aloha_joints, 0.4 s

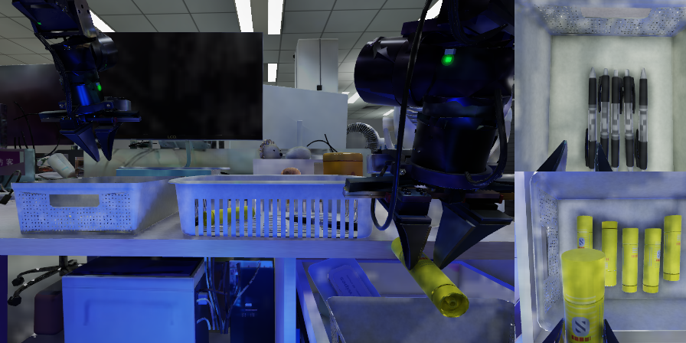R joints 32 84 42 -31 10 35, 251 -172 10, 31 0 -95, -4 -100 -1, 23. L joints -3 117 105 -48 -2 -1, 504 283 123, 46 0 -89, -1 -100 0, 19. Camera -31 -9 103, 100 1 -2, 1 -100 0
[-0.045, 2.043, 1.825, -0.837, -0.031, -0.025, 0.21, 0.565, 1.470, 0.730, -0.537, 0.174, 0.604, 0.26]

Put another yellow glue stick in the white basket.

[-0.045, 2.043, 1.825, -0.837, -0.031, -0.025, 0.22, 0.516, 1.852, 0.587, 0.021, 0.173, 0.541, 0.00]
